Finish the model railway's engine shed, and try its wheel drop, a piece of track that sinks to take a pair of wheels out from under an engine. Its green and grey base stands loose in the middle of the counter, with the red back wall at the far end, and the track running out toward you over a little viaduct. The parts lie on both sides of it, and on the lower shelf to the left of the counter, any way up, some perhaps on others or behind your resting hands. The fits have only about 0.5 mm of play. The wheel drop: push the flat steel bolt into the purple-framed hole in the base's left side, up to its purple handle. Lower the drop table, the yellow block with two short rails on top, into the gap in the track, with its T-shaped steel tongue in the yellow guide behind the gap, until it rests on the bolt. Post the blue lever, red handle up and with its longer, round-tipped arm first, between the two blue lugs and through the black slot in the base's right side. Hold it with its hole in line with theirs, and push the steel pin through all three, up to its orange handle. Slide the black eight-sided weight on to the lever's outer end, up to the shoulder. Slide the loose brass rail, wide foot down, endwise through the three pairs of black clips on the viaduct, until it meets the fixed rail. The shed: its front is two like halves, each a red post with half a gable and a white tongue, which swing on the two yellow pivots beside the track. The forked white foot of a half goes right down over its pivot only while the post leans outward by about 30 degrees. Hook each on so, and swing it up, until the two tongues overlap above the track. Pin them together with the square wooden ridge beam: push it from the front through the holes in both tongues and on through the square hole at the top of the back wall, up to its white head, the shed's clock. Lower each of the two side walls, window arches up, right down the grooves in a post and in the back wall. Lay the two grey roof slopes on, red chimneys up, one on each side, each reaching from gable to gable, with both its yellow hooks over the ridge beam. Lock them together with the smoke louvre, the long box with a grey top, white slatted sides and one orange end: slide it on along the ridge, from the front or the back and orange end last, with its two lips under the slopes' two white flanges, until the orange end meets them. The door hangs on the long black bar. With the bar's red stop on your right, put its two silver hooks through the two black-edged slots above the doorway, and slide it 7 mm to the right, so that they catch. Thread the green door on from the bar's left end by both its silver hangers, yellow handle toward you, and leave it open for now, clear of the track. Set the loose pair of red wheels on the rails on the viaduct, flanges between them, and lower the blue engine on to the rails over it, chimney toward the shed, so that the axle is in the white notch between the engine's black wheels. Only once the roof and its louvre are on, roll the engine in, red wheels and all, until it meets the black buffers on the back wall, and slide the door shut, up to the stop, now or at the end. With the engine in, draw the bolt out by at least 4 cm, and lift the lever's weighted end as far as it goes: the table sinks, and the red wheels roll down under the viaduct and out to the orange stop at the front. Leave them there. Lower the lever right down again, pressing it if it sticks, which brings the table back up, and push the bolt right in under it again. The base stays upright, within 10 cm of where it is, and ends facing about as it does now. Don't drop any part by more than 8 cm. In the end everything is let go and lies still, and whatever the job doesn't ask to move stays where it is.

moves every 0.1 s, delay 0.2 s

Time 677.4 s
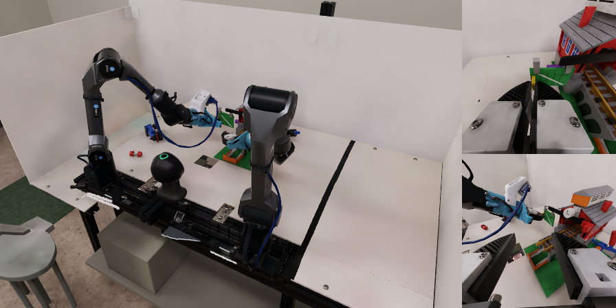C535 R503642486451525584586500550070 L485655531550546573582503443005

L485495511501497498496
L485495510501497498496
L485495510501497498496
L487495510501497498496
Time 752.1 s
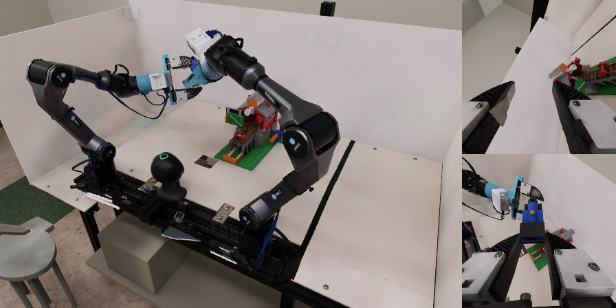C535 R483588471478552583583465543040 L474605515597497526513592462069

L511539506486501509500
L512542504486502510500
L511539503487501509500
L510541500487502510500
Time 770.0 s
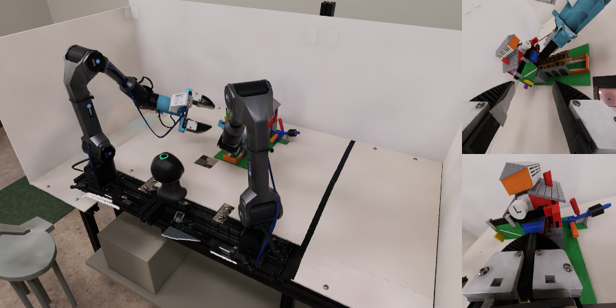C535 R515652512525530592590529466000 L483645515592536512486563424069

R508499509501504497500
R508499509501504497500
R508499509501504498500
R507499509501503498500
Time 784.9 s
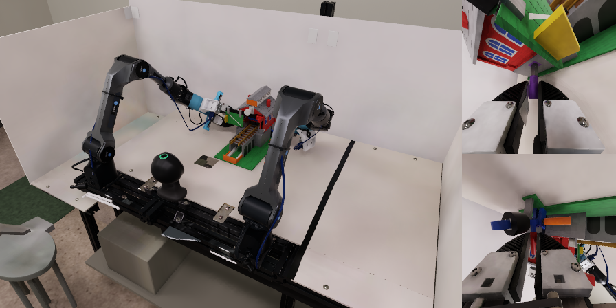C535 R548657521466553578415518451012 L505664544587550505463571440017

L486500506
L486500506
L489499505
L491499504
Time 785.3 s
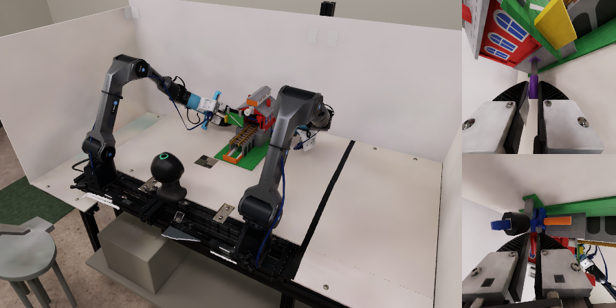C535 R548657521466553578415518451012 L502665545587550505463571440017

L493500502
L494500502
L494499501
L494499502
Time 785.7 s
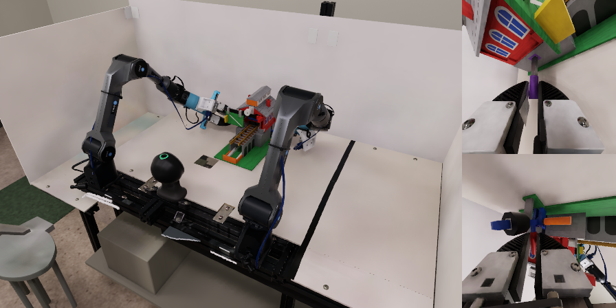C535 R548657521466553578415518451012 L501665546587550505463571440017

L495500501
L497500500
hold
hold
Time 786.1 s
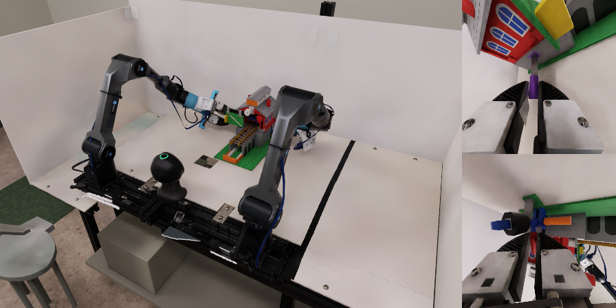C535 R548657521466553578415518451012 L500664547586550506463571440017

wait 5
R499499500499500498490
R499499500497500496490
R498499501495500492490
R498499501494500489490
R497498502493500487490
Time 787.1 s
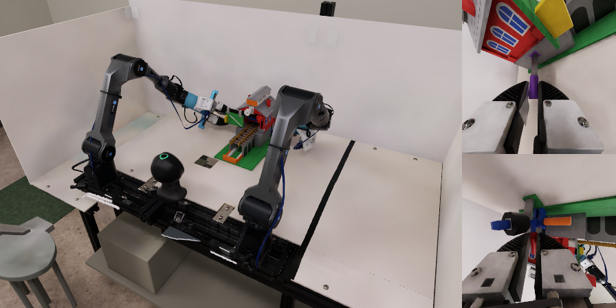C535 R548657521467555577415518451012 L499664547586550506463571439017

R497498502493500487490
R497498502493500486490
R497499502493500486490
R497498502493500485490
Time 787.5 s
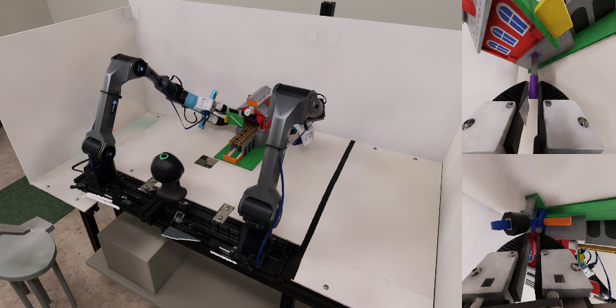C535 R547657522474564572418524449012 L499664547586550506463571439017

R497498503493500485490
R496499502493500487490
R497499502493500488490
R497499502495500490490
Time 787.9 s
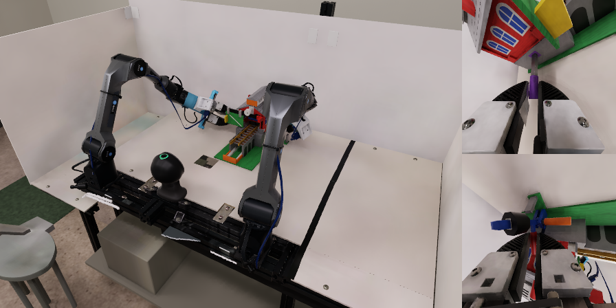C535 R546657523484573566422532446012 L499664547586550506463571439017

R497500501495500491490
R497500501496500492490
R497500501496500492490
R498500501496499492490
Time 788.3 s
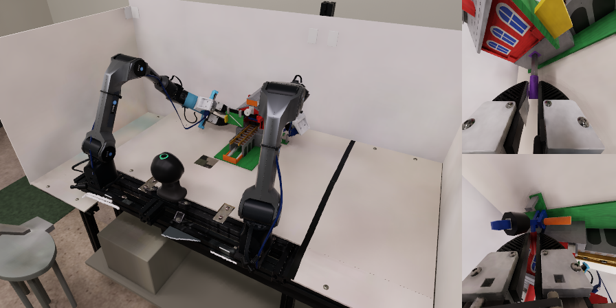C535 R545657523491578562425535444012 L499664547586550506463571439017

R498500501496499492490
R498500501498498494490
R498500500499498496490
R498500500499498497490
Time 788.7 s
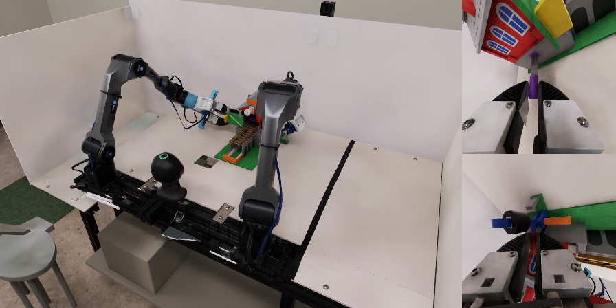C535 R545657523497581558426538444012 L499664547586550506463571439017

R498500500500498497490
R498500500500498497490
R498500500500498498490
hold
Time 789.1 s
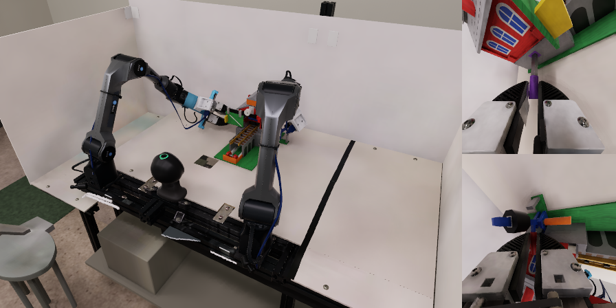C535 R545657523499582557427539444012 L499664547586550506463571439017

hold
hold
hold
hold
